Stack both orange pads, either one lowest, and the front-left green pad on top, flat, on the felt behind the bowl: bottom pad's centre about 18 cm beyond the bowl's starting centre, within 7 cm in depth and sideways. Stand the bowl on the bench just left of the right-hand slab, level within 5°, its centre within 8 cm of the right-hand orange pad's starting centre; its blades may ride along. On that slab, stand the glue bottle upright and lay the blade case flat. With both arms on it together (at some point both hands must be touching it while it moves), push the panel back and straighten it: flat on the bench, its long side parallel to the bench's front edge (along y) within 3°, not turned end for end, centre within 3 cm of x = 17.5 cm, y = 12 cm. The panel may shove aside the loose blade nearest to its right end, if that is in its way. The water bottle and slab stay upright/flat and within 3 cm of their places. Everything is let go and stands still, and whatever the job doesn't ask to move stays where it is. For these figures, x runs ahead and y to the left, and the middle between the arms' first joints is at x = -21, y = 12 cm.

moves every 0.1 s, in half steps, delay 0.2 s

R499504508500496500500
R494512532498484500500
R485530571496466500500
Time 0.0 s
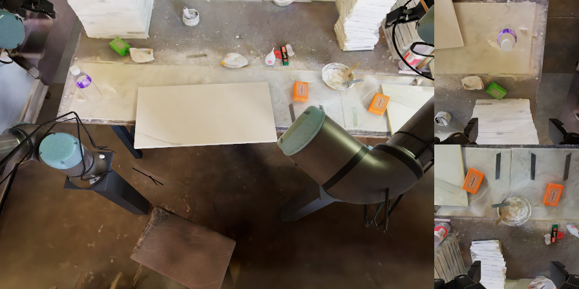C567 R647651415503588548400502502087 L366652424502587549400500503088

R466552617494446498500
R439580661494426498500
R404616697494408496500
R413600662496424498500
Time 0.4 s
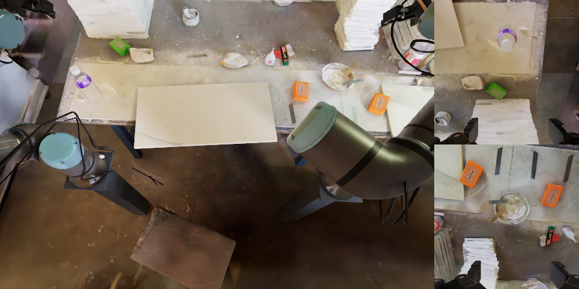C567 R644657427494589545402502482087 L366652424502587549400500503088

R376630677496412498500
R334662680496404498500
R358636644496422498500
R314670645496412498500
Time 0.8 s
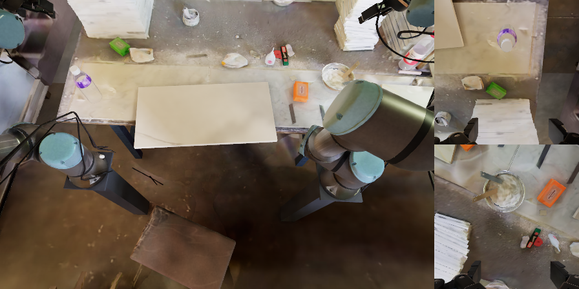C567 R633670446481590539412502453087 L366652424502587549400500503088

R355630602498436498500
R313664601498424500500
R355626570498444500500
R314660569498432500500
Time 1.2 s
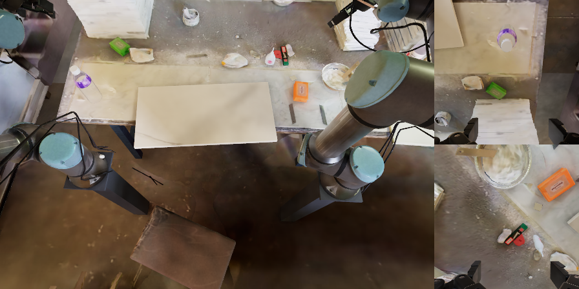C567 R613688462470591529432502426087 L366652424502587549400500503088

R287682555498426500500
R324650540498440500500
R315658527498438502500
R332646512500446502500
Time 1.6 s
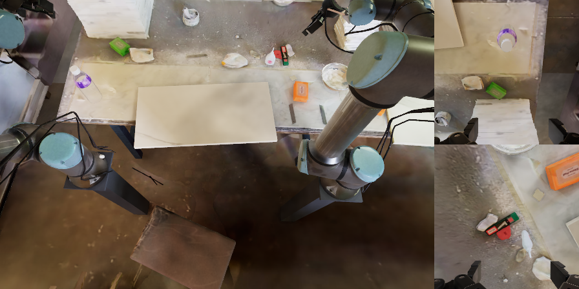C567 R588710471462591518458500409087 L366652424502587549400500503088

R360622504500454502500
R400586501500468502500
R438552500500480500500
R466528500500490500500
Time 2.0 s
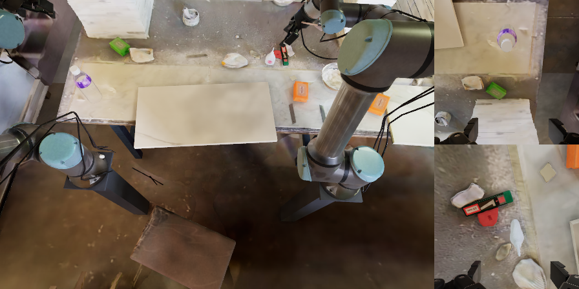C567 R571725472459591510477500403087 L366652424502587549400500503088

R484514501
R492506501
R496502502
hold
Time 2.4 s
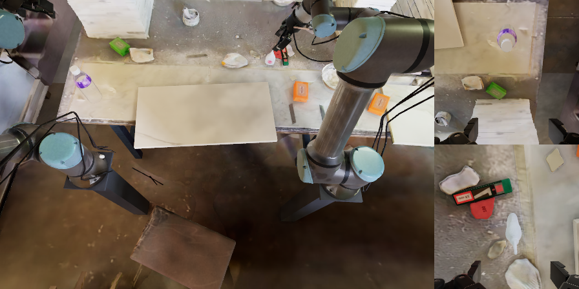C567 R568727472459591508480500402087 L366652424502587549400500503088

hold
hold
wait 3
R500510498500498500478
R500518496500498500478
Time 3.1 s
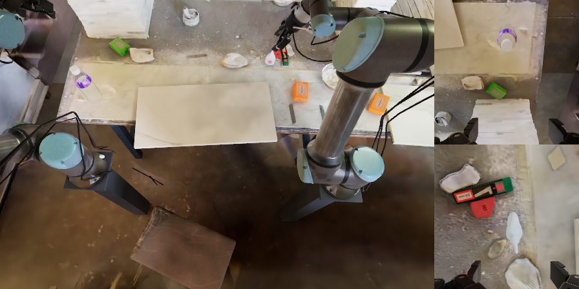C567 R568727472459591508480500402087 L366652424502587549400500503088

R500526496500496500478
R500534494
R500540496500496500486
R500546496
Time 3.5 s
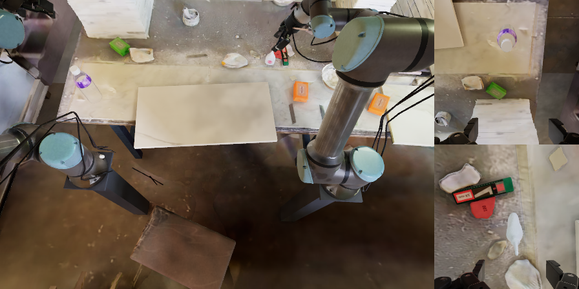C567 R568729472459591508481500402065 L366652424502587549400500503088

R500548496
R500550498
R500550498
R500552498
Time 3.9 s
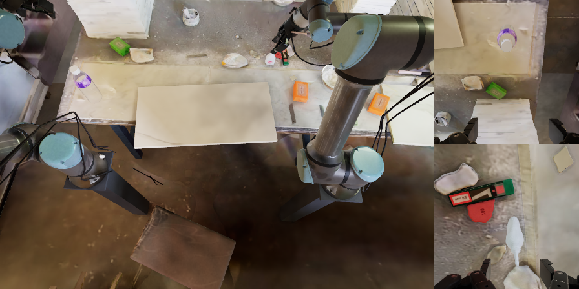C567 R568734472459591508482500402065 L366652424502587549400500503088

R500552498
R500552496
R500552496
R500550496
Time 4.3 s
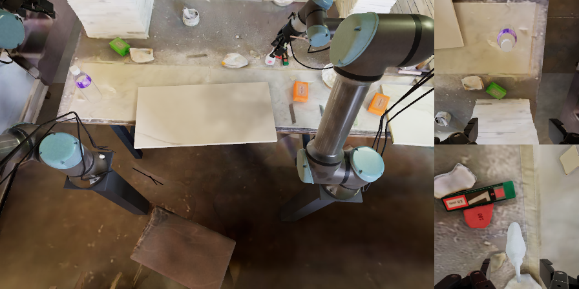C567 R568740472459591508482501402065 L366652424502587549400500503088

R500548498
R500544498
R500536498
R500530498
